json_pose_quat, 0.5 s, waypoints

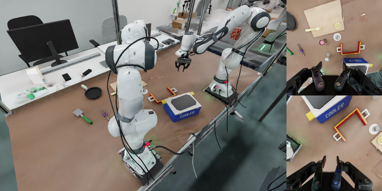R 284 -250 205, 0 0 -100, 77 63 -1, 40. L 382 137 330, -20 7 -98, -31 -95 -1, 75. Camera -352 753 964, 55 -46 -70, -64 -77 0
{"right": {"position": [0.284, -0.250, 0.205], "rotation": [0.001, -0.429, -0.904, 0.002], "gripper": 0.040}, "left": {"position": [0.382, 0.137, 0.330], "rotation": [0.019, -0.982, 0.155, 0.104], "gripper": 0.075}}

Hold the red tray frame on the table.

{"right": {"position": [0.248, -0.179, 0.088], "rotation": [0.000, -0.103, -0.995, -0.001]}, "left": {"position": [0.382, 0.135, 0.330], "rotation": [0.018, -0.982, 0.155, 0.104]}}
